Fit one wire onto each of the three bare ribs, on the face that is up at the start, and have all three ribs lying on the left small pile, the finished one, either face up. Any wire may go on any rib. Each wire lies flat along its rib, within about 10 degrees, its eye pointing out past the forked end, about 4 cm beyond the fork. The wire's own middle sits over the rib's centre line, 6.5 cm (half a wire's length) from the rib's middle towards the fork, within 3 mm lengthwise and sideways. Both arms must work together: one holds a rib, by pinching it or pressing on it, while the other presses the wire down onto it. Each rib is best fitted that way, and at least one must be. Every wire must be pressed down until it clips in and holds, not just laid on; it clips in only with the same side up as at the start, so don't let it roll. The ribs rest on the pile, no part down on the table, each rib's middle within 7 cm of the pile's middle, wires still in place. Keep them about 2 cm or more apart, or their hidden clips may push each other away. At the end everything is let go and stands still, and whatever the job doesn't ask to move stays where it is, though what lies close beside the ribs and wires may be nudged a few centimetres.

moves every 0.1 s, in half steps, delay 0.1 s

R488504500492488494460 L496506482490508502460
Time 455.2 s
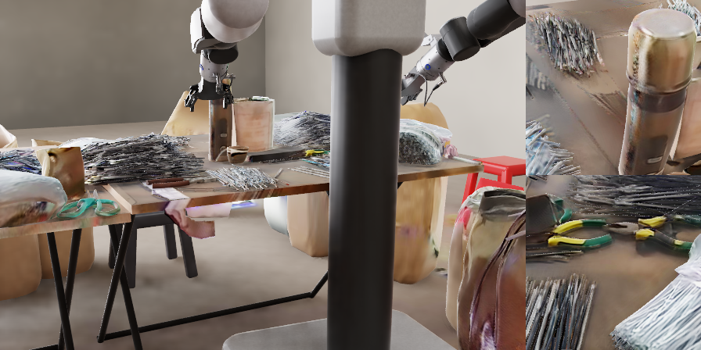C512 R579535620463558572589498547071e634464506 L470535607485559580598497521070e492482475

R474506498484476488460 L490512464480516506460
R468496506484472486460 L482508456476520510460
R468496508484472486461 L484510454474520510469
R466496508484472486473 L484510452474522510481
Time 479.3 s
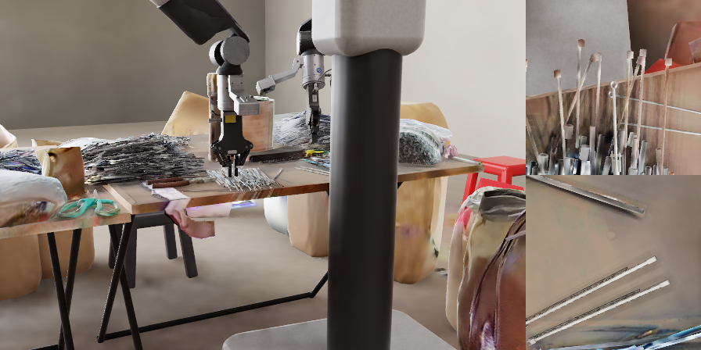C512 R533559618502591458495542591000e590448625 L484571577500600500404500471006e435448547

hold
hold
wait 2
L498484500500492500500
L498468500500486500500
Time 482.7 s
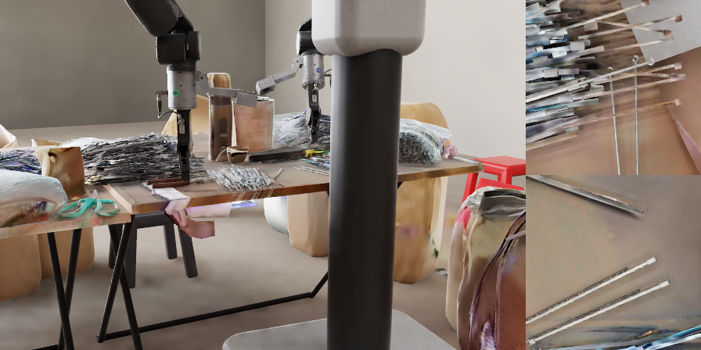C512 R533559618502591458495542591000e590448625 L462568555500600500504500400006e428441512

hold
L510510488
L518516482
L520516478
L516516482
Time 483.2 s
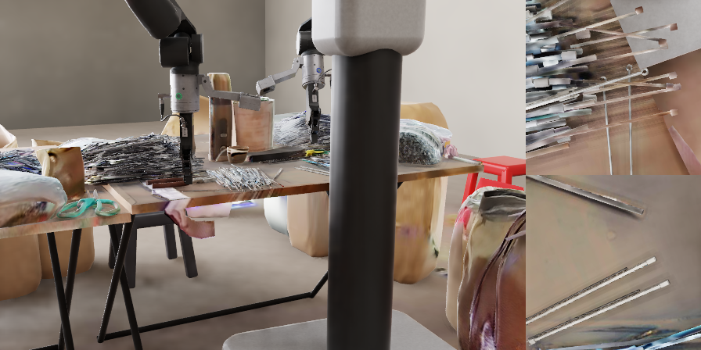C512 R533559618502591458495542591000e590448625 L464570553500600500505500400006e428442513

L512516486
L506514488
L502514492
L502516496
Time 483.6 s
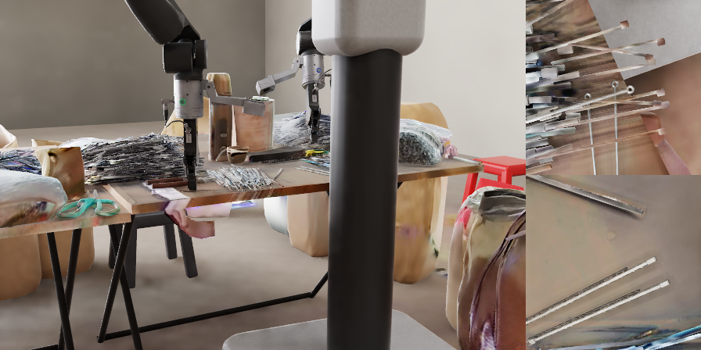C512 R533559618502591458495542591000e590448625 L465573551500600500505500400006e429444514

L502512496
L500510496
L500508496
L500506494
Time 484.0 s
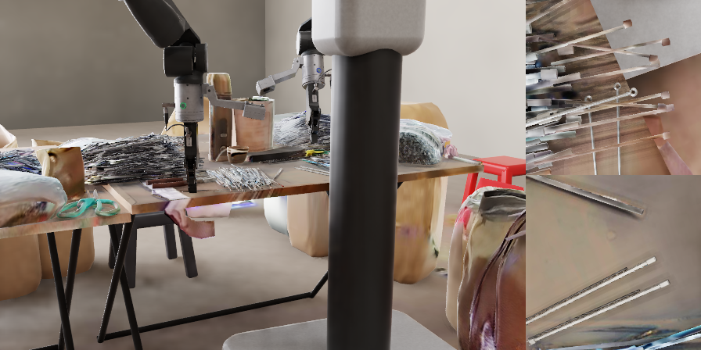C512 R533559618502591458495542591000e590448625 L465574552500600500505500400004e429445515

L500504492500500500496
L500504492
L500504492
L500502492
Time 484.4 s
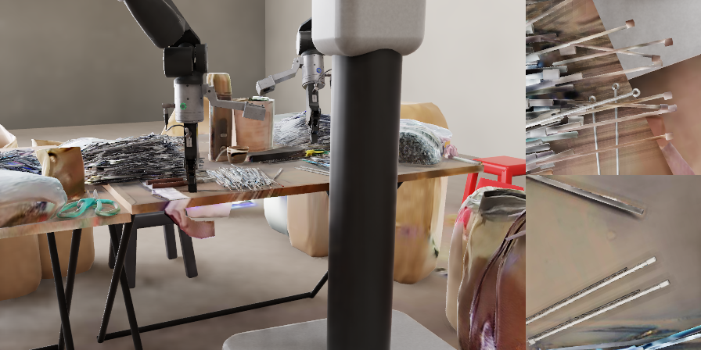C512 R533559618502591458495542591000e590448625 L465575552500600501505501400000e429445514

L500502492
L500500492498500500509
L500500492
L500500492
L502500492
L502500492
L502500492
L502500492
L502500492
L502500492
L502502494
L504500496
L504500496
L504500498
L502500498
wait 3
L502500500500502500514
L502500500500502500514
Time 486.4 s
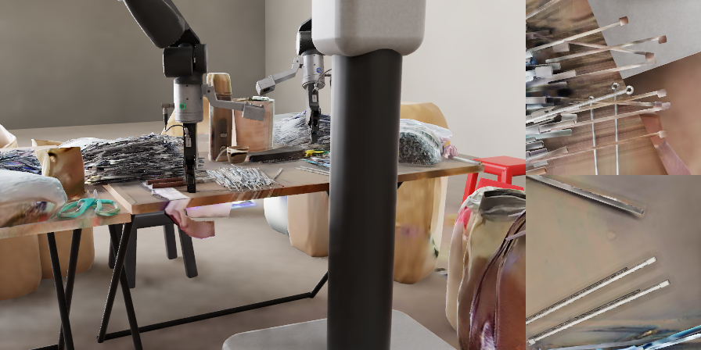C512 R533559618502591458495542591000e590448625 L465575551500600500505500400001e429445514

L502498502500500498511
L502500506502500500507
L500500506502500500505
L500498506502500500505
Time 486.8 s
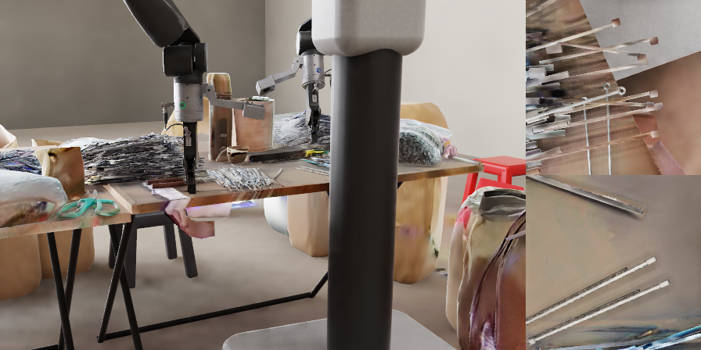C512 R533559618502591458495542591000e590448625 L465574550500600499505499400009e429445514

L500494506
L500492508
L500486508502500500495
L498480510502500500495
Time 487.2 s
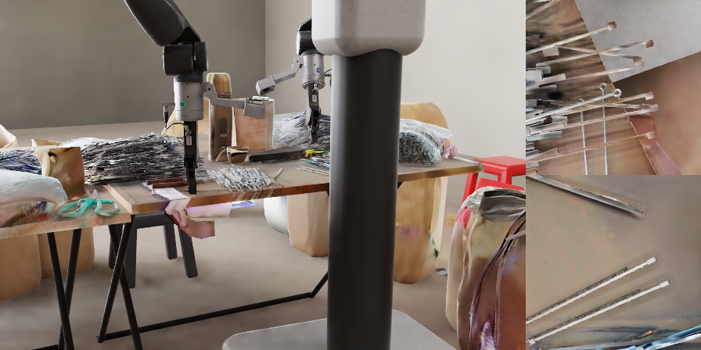C512 R533559618502591458495542591000e590448625 L466573550501600499505499400012e429444513

L496478510502500500495
L496478512504500500495
L492484510504500500504
L488490508502500500508
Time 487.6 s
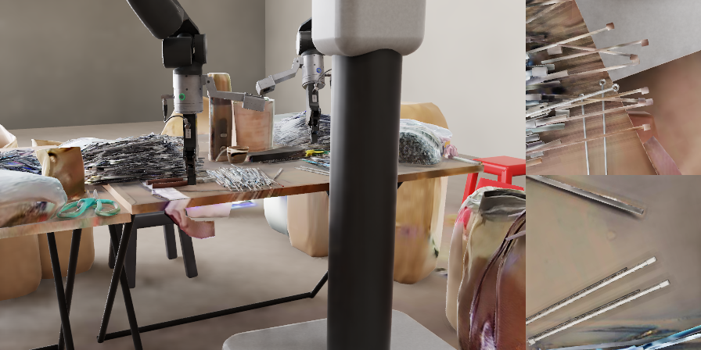C512 R533559618502591458495542591000e590448625 L465570550501600499505499400001e428442511

L484492508502498502506
L488494510
L494496510
L496496512
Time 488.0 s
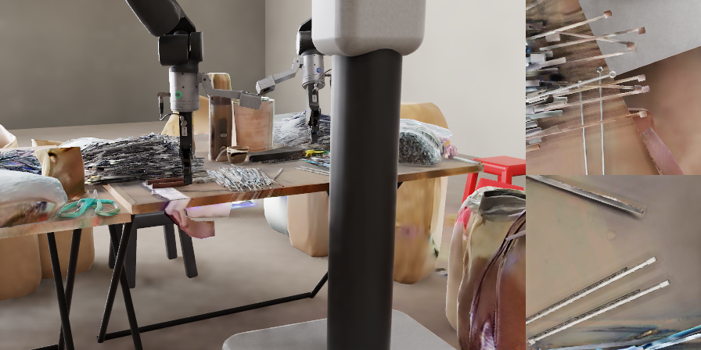C512 R533559618502591458495542591000e590448625 L464569549501600499505499400006e428441510

L496496512
L498496510
L500498506
hold
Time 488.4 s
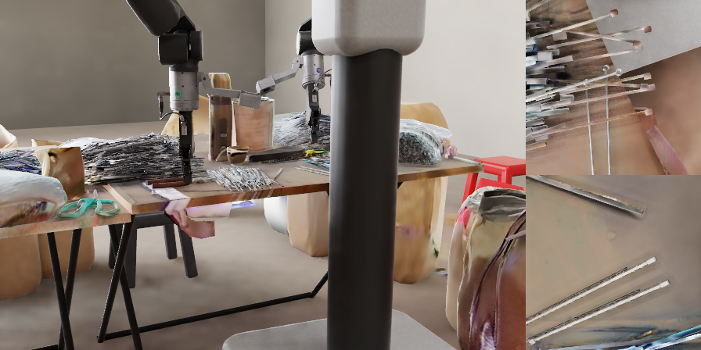C512 R533559618502591458495542591000e590448625 L463569550500600500505500400006e428441510

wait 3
L506508498
L510516498
L510518492
L500518490
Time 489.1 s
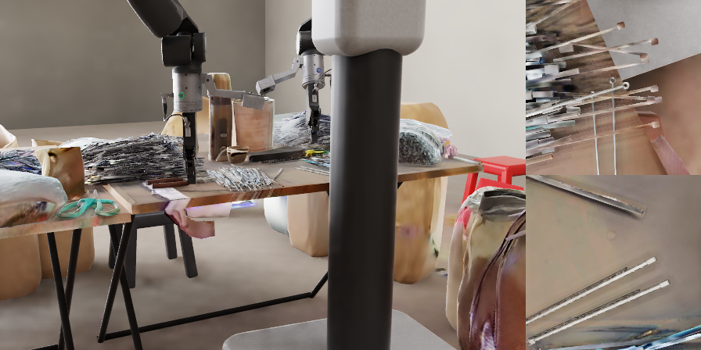C512 R533559618502591458495542591000e590448625 L466570551501600501505501400006e428442511

L498518490
L498518492
L496516492
L494516492
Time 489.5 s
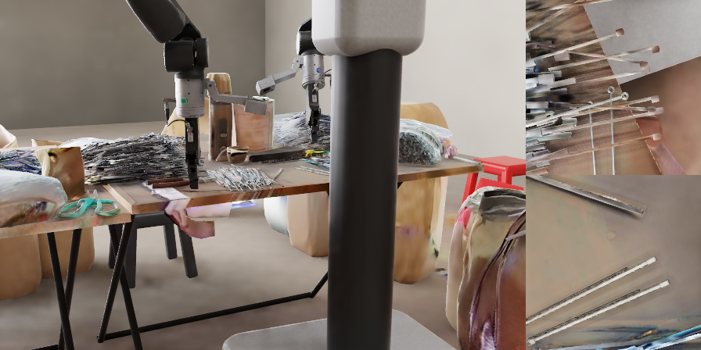C512 R533559618502591458495542591000e590448625 L467572551501600501505501400006e429444513

L492514492
L494514492
L494510494
L496506492
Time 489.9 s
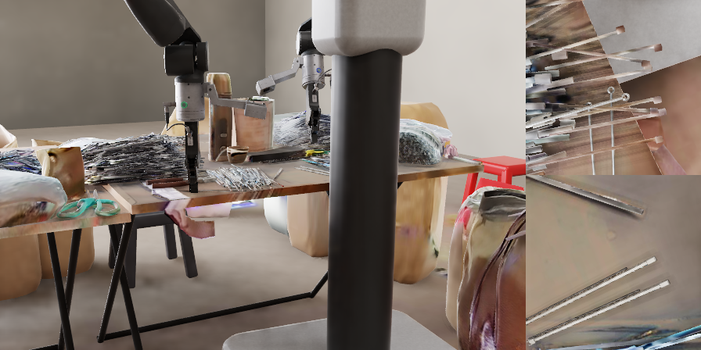C512 R533559618502591458495542591000e590448625 L466574551501600501505501400006e429445514

L494504492
L494504494
L494504494
L494504494
L496504494
L498504496
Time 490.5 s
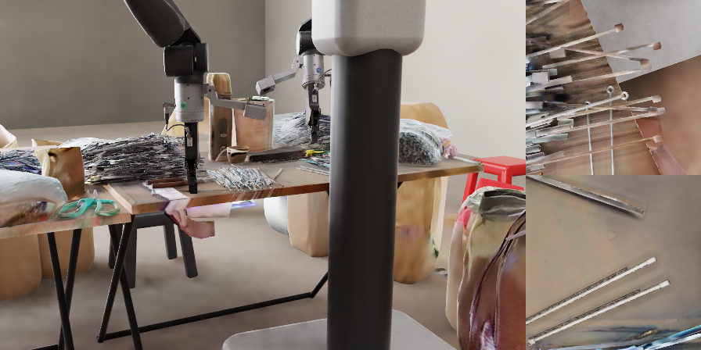C512 R533559618502591458495542591000e590448625 L466574550500600501505501400005e429445514

L498502496
L498502496
L498502496
L498502496
L498502496
L498502496
L498502496
L498502496
L498502496
L498502492500496500500
L500502490500494500500
L500502486498492500500
L500500488498490500500
L502500488498492500500
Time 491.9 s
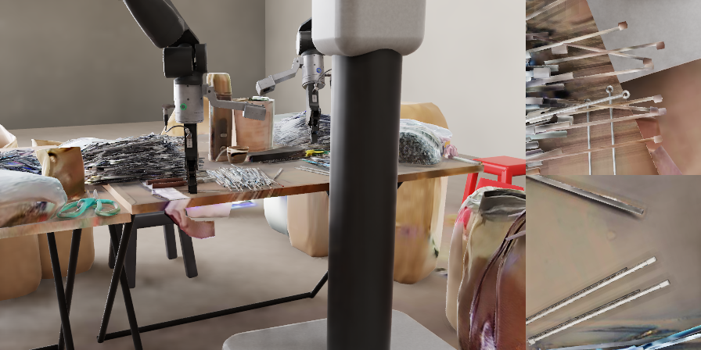C512 R533559618502591458495542591000e590448625 L466575549501600501510501401004e429445513

L504500488500494500500
L504496488
L504494488
L502484496
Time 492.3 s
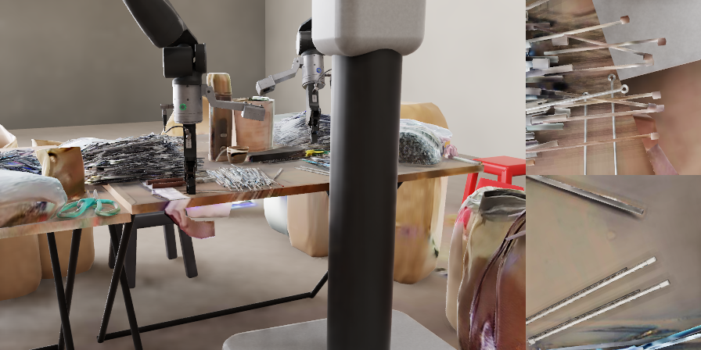C512 R533559618502591458495542591000e590448625 L465575548500600501514501401004e429444512

L502476504
L496470512
L494466514
L498476514
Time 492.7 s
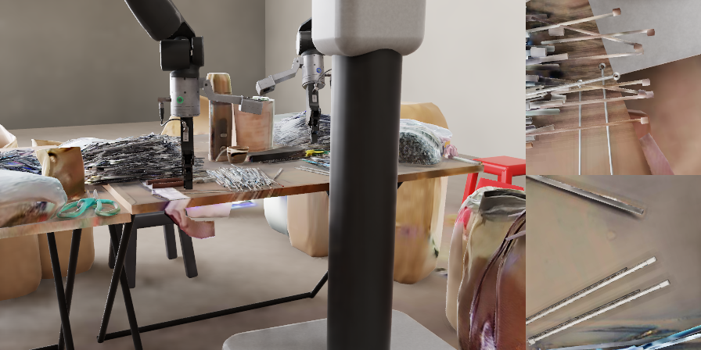C512 R533559618502591458495542591000e590448625 L463570547500600499514499401005e428441510

L504488510
L508494506
L508496506
L508496506
L508496506
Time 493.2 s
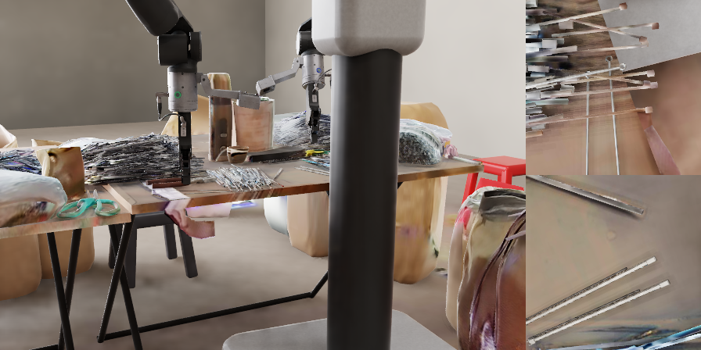C512 R533559618502591458495542591000e590448625 L463569548500600500514500401005e428440509

L506496506
L502498504
hold
hold
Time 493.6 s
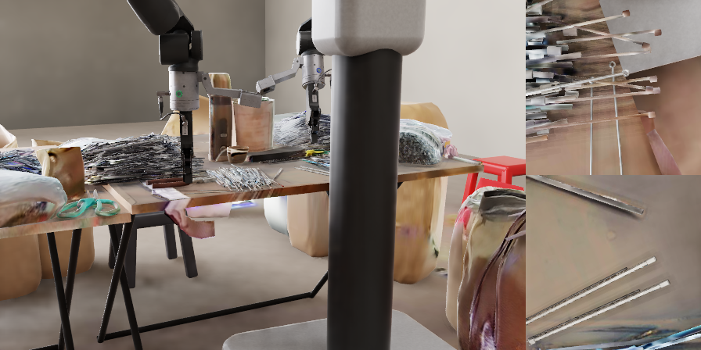C512 R533559618502591458495542591000e590448625 L464568549500600501514500401005e428440509

hold
L506506498500496500500
L510512496498492500500
L512514492498492500500
L504514494500494502500
L498516494
